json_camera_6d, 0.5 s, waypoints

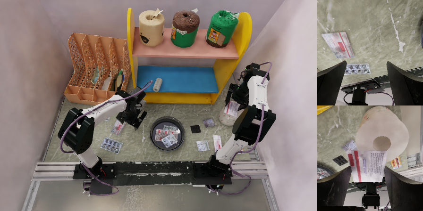R 404 2 938, 0 40 92, 92 35 -16, 65. L -158 106 945, -1 42 91, 89 42 -18, 80. Camera 944, 4 -52 -85
{"right": {"position": [0.404, 0.002, 0.938], "rotation": [0.386, -0.845, 0.370, 0.922, 0.353, -0.156], "gripper": 0.065}, "left": {"position": [-0.158, 0.106, 0.945], "rotation": [0.458, -0.805, 0.378, 0.889, 0.419, -0.185], "gripper": 0.080}}

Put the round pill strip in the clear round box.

{"right": {"position": [0.320, 0.033, 0.907], "rotation": [0.539, -0.780, 0.318, 0.841, 0.477, -0.254], "gripper": 0.054}, "left": {"position": [-0.229, 0.109, 0.988], "rotation": [0.335, -0.866, 0.371, 0.942, 0.309, -0.128], "gripper": 0.085}}
